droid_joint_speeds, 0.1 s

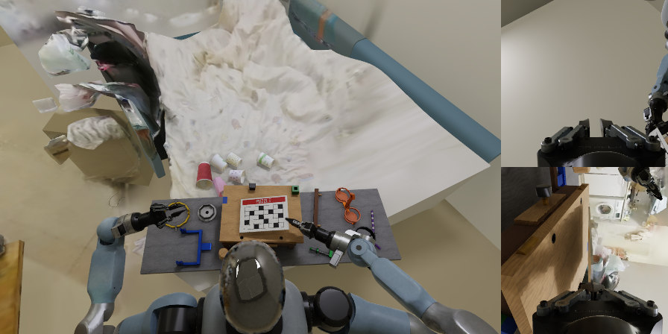R joints -153 18 96 132 -38 23 20, 348 -153 249, 56 81 -18, 2 21 98, 3. L joints 66 -32 -47 -99 -69 -31 80, 356 230 390, 11 -95 28, -74 -27 -62, 16. Camera -92 0 1296, 56 -2 -83, -5 -100 -2

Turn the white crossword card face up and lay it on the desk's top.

[0.31, -0.02, -0.37, -0.05, -0.10, -0.01, -0.01, 1.00, 0.00, 0.00, 0.00, 0.00, 0.00, 0.00, 0.00, 0.84]
